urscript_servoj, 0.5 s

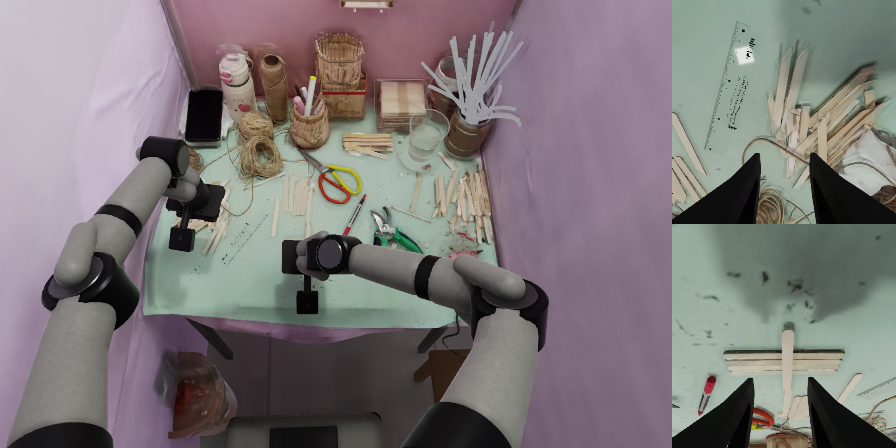R joints -61 30 -84 -92 -60 -13 -53, 453 -43 60, 36 -1 -93, 4 100 1, 34. L joints -64 11 -59 -34 -105 -67 -2, 539 170 104, 8 -3 -100, 21 98 -1, 31. Camera 68 -62 994, 45 -4 -89, -4 -100 2
servoj([-1.0587, 0.5288, -1.4712, -1.6086, -1.0441, -0.2201, -0.9309]) # right
rq_move(158) # right
servoj([-1.1255, 0.1883, -1.0385, -0.5963, -1.8291, -1.1672, -0.0285]) # left
rq_move(168) # left

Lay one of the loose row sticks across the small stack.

servoj([-1.1392, 0.6773, -1.5136, -1.7664, -1.0105, -0.2089, -0.9339]) # right
rq_move(128) # right
rq_move(169) # left
